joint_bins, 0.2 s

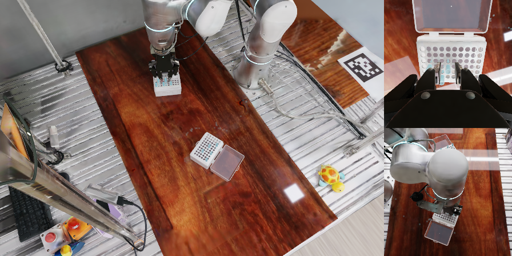R joints -16 -9 13 142 -4 62 111, 380 -123 74, 0 0 -100, -94 34 0, 23. Camera 633 541 1001, -23 -39 -89, -88 48 2

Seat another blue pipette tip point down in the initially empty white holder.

128 128 128 127 129 127 127 60
